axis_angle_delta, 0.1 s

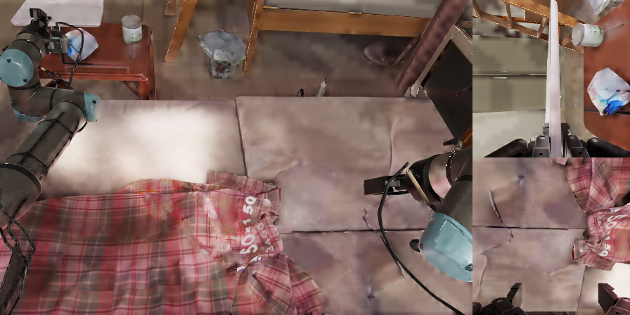R 376 -422 417, 47 1 -88, -3 100 0, 87. L 1046 367 312, 98 0 -20, -20 0 -98, 14. Camera -7 1 993, 62 -17 -77, -10 -99 13

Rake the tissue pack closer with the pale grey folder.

right gripper: 8.7
left position: 0.1 0.0 -0.1; rotation: 0.05 0.99 -0.12 0.5; gripper: 0.0
